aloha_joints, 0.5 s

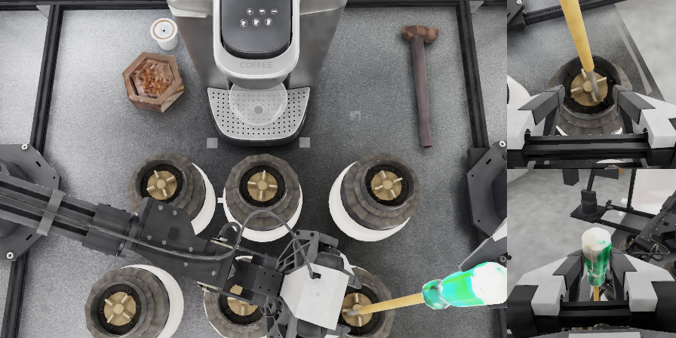R joints 28 -43 24 2 34 -2, -151 -168 457, -47 85 -25, 88 48 -1, 24. L joints -17 19 6 2 9 -3, -175 -116 165, -23 -79 -57, -96 29 -1, 51. Camera -163 -2 805, 27 2 -96, 0 -100 -2
[-0.296, 0.339, 0.112, 0.039, 0.162, -0.047, 0.72, 0.482, -0.758, 0.426, 0.032, 0.587, -0.032, 0.33]

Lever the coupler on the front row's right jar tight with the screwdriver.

[-0.296, 0.346, 0.112, 0.038, 0.179, -0.044, 0.70, 0.466, -0.769, 0.436, 0.007, 0.602, -0.012, 0.00]
